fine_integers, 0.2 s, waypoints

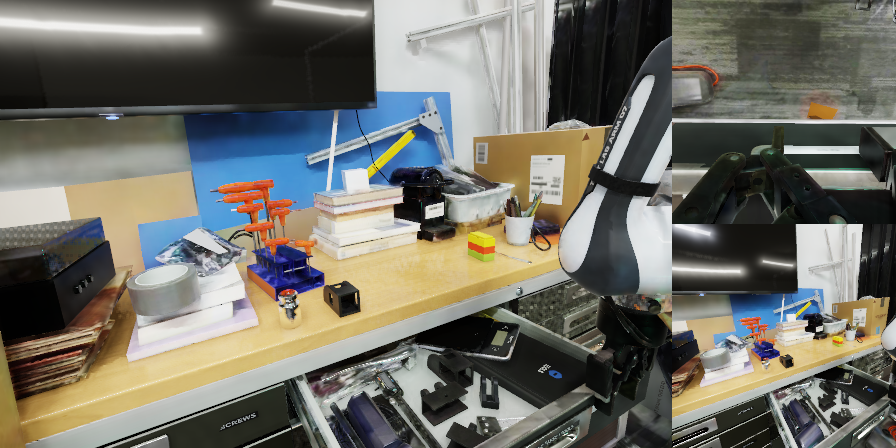R 345 -148 251, 2 0 -100, -6 100 0, 56. Camera 98 374 652, 91 -34 -23, -36 -93 -7
34521,-14816,25125,-995,31218,-23,5553

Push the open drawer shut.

39622,-14420,24558,-848,31194,-171,5528
